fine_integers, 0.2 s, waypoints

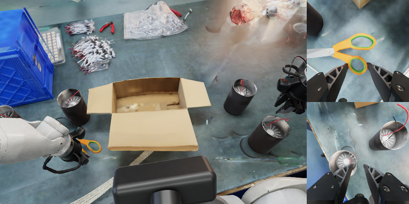R 358 -498 201, 5 16 -99, 95 -31 0, 31. L 332 261 60, 13 -12 -99, -66 -75 0, 48. Camera -4 21 849, 57 -8 -82, -14 -99 0
35849,-49828,20114,-24561,-17858,-2101,3109,33176,26117,5969,28671,-10890,2452,4759

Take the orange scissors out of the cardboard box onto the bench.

35532,-49826,18485,-24518,-17858,-2080,3023,33273,26186,4671,28679,-10967,2447,313
